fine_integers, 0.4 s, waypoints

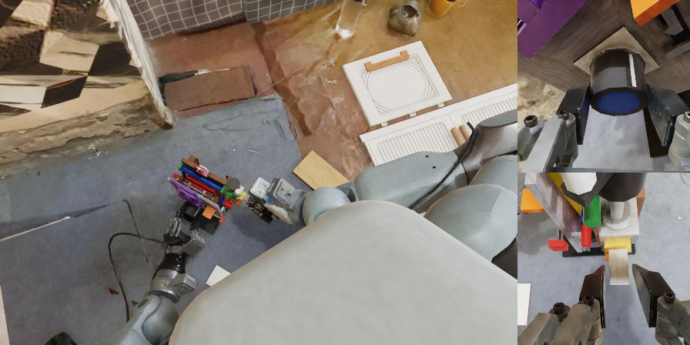R 299 -82 209, 49 30 -82, 50 -87 -1, 25. L 371 65 160, 70 -60 -38, -66 -34 -67, 43. Camera 98 18 1202, 25 -15 -96, -52 -85 0
29906,-8232,20897,-27511,-7292,-8638,2479,37076,6508,16038,-18632,17647,-17127,4263

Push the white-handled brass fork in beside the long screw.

28389,-9242,20698,-27973,-7277,-7914,2474,37076,6508,16038,-18632,17647,-17127,2950
